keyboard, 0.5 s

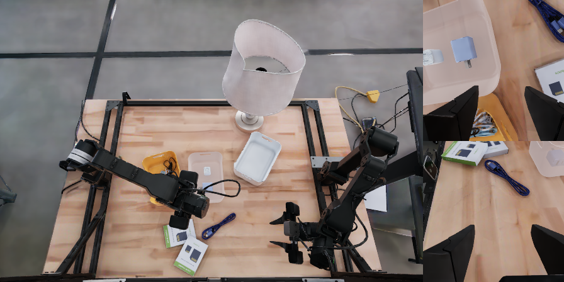R 208 932 95, -77 64 4, 8 2 100, 55. L -80 917 203, 21 97 15, -19 19 -96, 45. Camera 1036, 0 90 43, 100 0 0

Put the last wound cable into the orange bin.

L> d66 f41 s74 k2 q36 l26
